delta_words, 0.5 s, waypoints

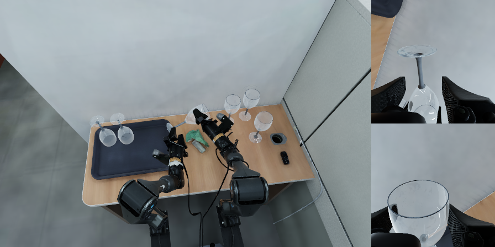R 45 810 563, -48 7 88, 46 87 18, 75. L -61 853 492, 1 6 100, -50 -87 5, 55. Camera 1047, -2 84 54, 100 3 0

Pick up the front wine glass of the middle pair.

R left 3 up 6 near 2 tipaway 1 ccw 1 tipleft 1 close 11 L right 0 tipaway 0 open 1
